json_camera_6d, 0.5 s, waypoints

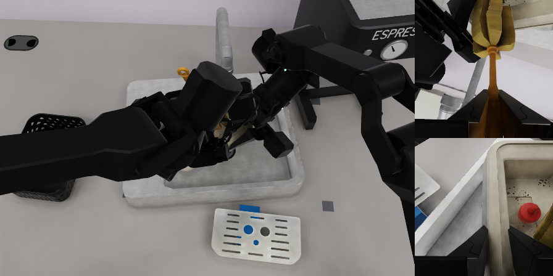R 46 7 703, -60 66 45, -57 -75 34, 21. L -13 -77 594, 13 -45 88, -96 16 23, 12. Camera 710, 0 -52 -85
{"right": {"position": [0.046, 0.007, 0.703], "rotation": [-0.559, 0.049, -0.828, -0.571, -0.747, 0.341], "gripper": 0.021}, "left": {"position": [-0.013, -0.077, 0.594], "rotation": [0.243, 0.877, 0.415, -0.961, 0.158, 0.229], "gripper": 0.012}}

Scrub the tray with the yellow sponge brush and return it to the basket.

{"right": {"position": [0.048, 0.007, 0.705], "rotation": [-0.560, 0.047, -0.827, -0.572, -0.744, 0.344], "gripper": 0.000}, "left": {"position": [-0.008, -0.065, 0.626], "rotation": [0.245, 0.876, 0.416, -0.960, 0.159, 0.231], "gripper": 0.000}}
